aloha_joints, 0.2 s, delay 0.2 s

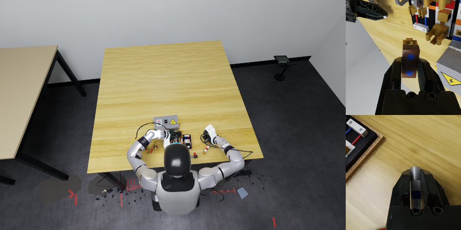R joints -63 -79 79 8 78 5 19, 340 -198 34, 59 46 -67, 61 -79 -1, 12. L joints -75 46 -48 5 42 -41 -37, 321 -25 119, 33 -70 -64, 27 72 -64, 19. Camera -199 20 1181, 53 -1 -85, -3 -100 -1
[-1.312, 0.801, -0.846, 0.086, 0.736, -0.724, -0.647, 0.24, -1.100, -1.379, 1.383, 0.145, 1.359, 0.088, 0.325, 0.15]

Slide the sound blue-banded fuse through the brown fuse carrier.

[-1.312, 0.801, -0.846, 0.086, 0.736, -0.724, -0.647, 0.08, -1.125, -1.372, 1.377, 0.051, 1.331, 0.091, 0.295, 0.00]
